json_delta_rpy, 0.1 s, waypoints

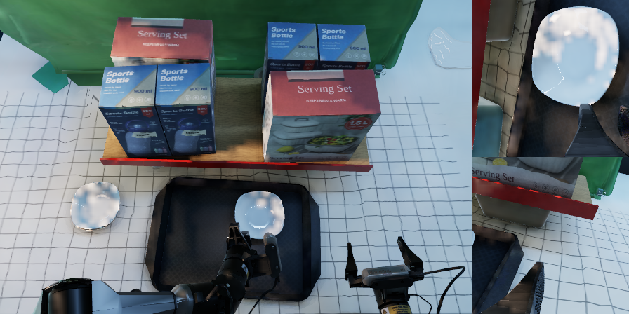R 181 -292 155, 96 3 -26, 9 -98 20, 100. L 203 -13 98, 64 -18 -75, -77 -20 -61, 23. Camera -2 6 964, 44 1 -90, 1 -100 0

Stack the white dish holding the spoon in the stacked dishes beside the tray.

{"right": {"position": {"x": 0.0, "y": 0.0, "z": 0.1}}, "left": {"position": {"x": -9.4, "y": -19.1, "z": -19.6}, "rotation": {"roll": 0.3, "pitch": 0.3, "yaw": -8.5}}}
